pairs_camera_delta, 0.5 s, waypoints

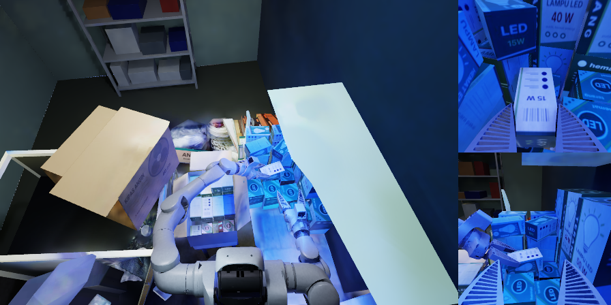R 296 201 1230, -4 -60 80, 100 -5 1, 98. L 217 112 1468, 75 11 65, 34 78 -53, 69. Camera 1524, -3 -55 -84

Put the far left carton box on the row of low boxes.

R: position x=+0 y=+0 z=+0 grip=+1 | L: position x=-1 y=+6 z=+8 rotation rx=+0.7 ry=+1.4 rz=-0.3 grip=-6
